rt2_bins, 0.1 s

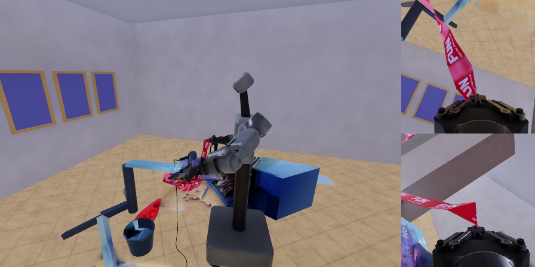R 335 -65 207, 74 66 15, 26 -48 84, 3. L 389 825 339, 90 -11 -43, -3 96 -29, 2. Camera 142 1532 783, 14 -94 -30, -99 -15 0

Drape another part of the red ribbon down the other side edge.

0 128 129 127 129 130 128 255 128 129 128 128 126 128 255
